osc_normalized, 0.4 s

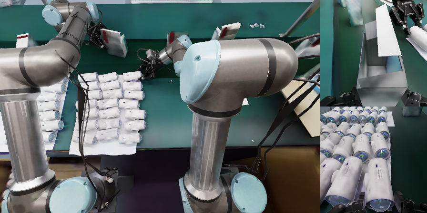R 573 104 32, -11 75 -65, 99 14 0, 54. L 774 282 61, -21 -67 -71, -96 29 1, 71. Camera 67 7 783, 38 -2 -92, -2 -100 1

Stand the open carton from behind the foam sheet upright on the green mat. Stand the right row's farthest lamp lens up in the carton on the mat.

[0.000, -0.003, 0.005, -0.001, -0.001, -0.017, 0.12, 0.003, -0.001, 0.000, 0.000, 0.000, 0.000, -0.32]
